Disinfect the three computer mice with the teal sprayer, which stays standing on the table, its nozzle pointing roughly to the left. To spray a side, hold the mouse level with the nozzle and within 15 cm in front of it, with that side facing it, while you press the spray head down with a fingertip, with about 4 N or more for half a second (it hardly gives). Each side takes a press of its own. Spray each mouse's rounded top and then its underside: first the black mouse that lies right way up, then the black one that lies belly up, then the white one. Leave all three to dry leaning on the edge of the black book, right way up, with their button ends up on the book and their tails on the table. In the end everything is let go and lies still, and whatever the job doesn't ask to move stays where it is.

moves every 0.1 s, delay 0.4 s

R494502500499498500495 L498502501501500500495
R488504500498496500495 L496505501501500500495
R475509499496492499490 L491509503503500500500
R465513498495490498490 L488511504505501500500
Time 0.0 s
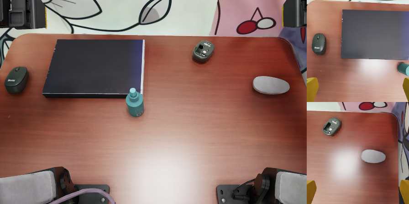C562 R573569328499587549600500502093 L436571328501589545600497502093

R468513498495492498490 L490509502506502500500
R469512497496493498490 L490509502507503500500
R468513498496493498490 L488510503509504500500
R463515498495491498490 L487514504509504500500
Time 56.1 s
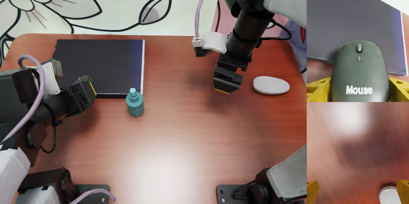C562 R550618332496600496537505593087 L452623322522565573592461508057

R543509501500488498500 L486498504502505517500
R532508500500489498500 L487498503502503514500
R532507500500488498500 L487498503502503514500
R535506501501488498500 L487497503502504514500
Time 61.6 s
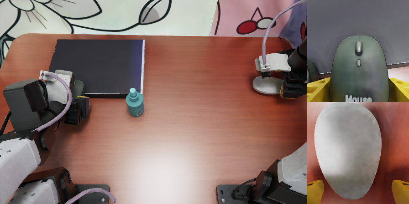C562 R596640339501600502508498600076 L442636326505565576599507487058

R497506497498500501490 L502510493495502501500
R498502499499500500490 L501504497498502501500
R500501500500500500490 L501502498
R500500500500500500490
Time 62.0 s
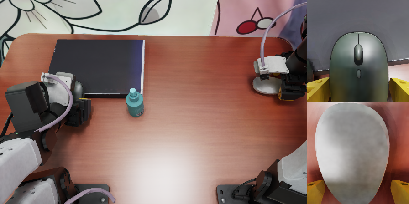C562 R595643337499600499508502600072 L443639324506567574599505487068

R500500500500500500490
R500500500500500500490
R500500500500500500495
R500500500500500500495
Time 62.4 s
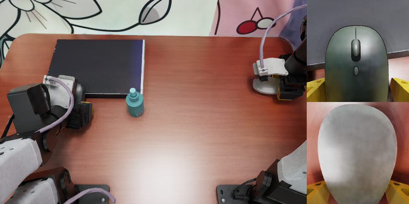C562 R595643337499600498508502600057 L443639323506569572599506485066

R500500500500500500495
R500500500500500500505
hold
hold
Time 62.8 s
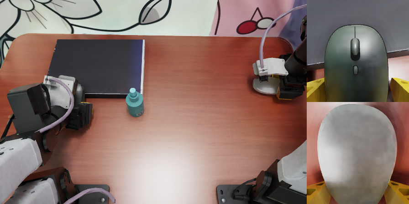C562 R595643337499600498508502600057 L443640323506569572599507485066

R500493500 L500494500
R500486500 L499489499
R491473501503499503500 L497467501
R483459505508499506500 L495445506504500501500
R472457512516498510500 L500432513506499498500
R461459516522498513500 L505432515506497494500
R461470511518497514500 L508449511503496493500
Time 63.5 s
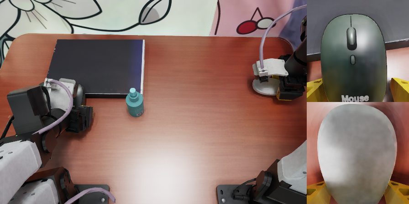C562 R594643334497600494508507599057 L443641318508574567599503485066

R456479505516497517500 L515463510500494489528
R453481505517497518500 L521471510497493485528
R458480505515498516500 L517478509498492486514
R455476506516498517500 L517479510497490485500
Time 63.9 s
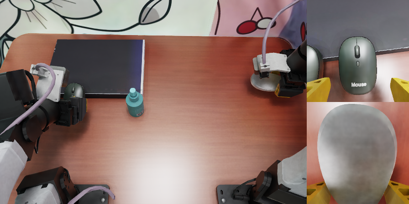C562 R586634335488599506505495600057 L444624319509574566599499487066

R453476506518498519500 L521481507494489483500
R457478503515498517500 L518480509496491485500
R455475503514498519500 L519478509496489484500
R452474503516497521500 L523477508494489483500
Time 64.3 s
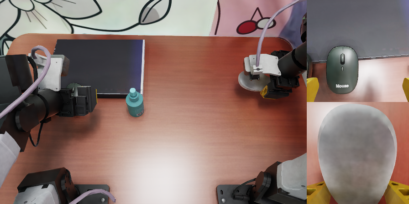C562 R576633335475595517504483598057 L450621320516577562599485492093

R458475502514498519500 L521478508495491485500
R456473500513497520500 L522475508495490484500
R453472501515496522500 L525474506494489482500
R459474500512496519500 L522476507496491484500
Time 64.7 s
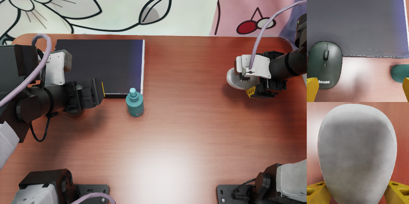C562 R564630335462588530505470595057 L456618320523579556596471502093

R457472497511496521500 L524475507494490483500
R454470497513495522500 L527475506492489481500
R461473495510495520500 L523476506494491484500
R459472492509494521500 L524476506494490483500
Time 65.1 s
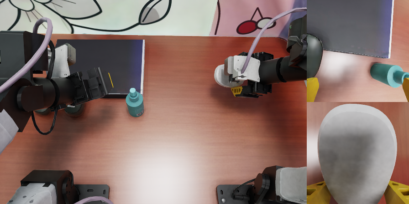C562 R552626335447575540507457590057 L463613320531580552589456514094

R456471494511493523500 L528475505492490482500
R462473492508494520500 L524478505493492485500
R461473488505492521500 L525476505492491484500
R459470488508491522500 L528475504491490482500
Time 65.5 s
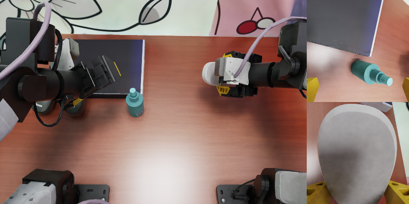C562 R542622336436560547511446583057 L470610320539579548579445526094

R465473488506492519500 L524477504493492485500
R465474484503491519500 L526476504492490483500
R463472485505490520500 L529474504490490481500
R471476486503491516500 L524477504493492484500
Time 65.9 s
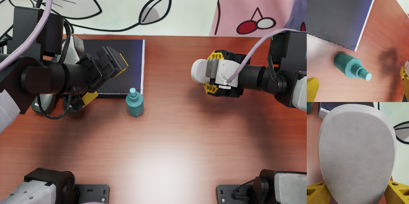C562 R532617335426544550514437577057 L476606320546577544570438536094

R474482484498491515500 L525475505493491484500
R475484486500492514500 L526474505493492484500
R475483487500492513500 L525473506493492484500
R474486486498491513500 L527472506491491483500
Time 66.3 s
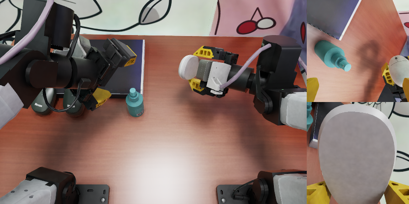C562 R522610333416526548519431570057 L483603320554574540556433548094

R472482486501491514500 L530471505490491481500
R476485487500492512500 L527472505491492483500
R483491489496494509500 L522476503493493486500
R491494494495497506500 L515481504496495491500
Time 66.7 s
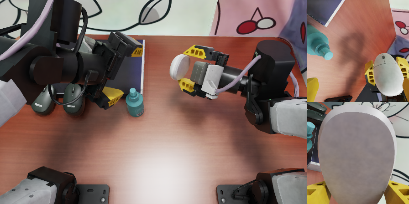C562 R515605331411512544523429566057 L489599320560570538543431558094

R495494497497498504500 L511484504499497494500
R497495498498498503500 L508485505501498496500
R497495498499499502500 L507485505502500496500
R497495497 L507486505502500497500
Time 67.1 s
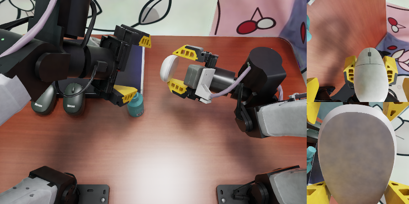C562 R509602328408503538525429566057 L495595320566565537530432567094

R497494497 L507486505503500497500
R498494498 L505489504502500498500
R499494499 L503494502
R499494499 L501497501
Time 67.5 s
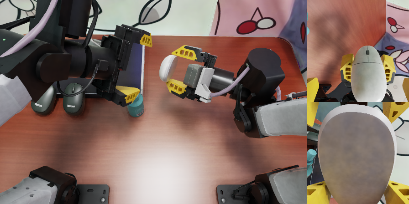C562 R509602327407502538526431567057 L496594320567565537528433568094

R500495500
R500497500
hold
hold
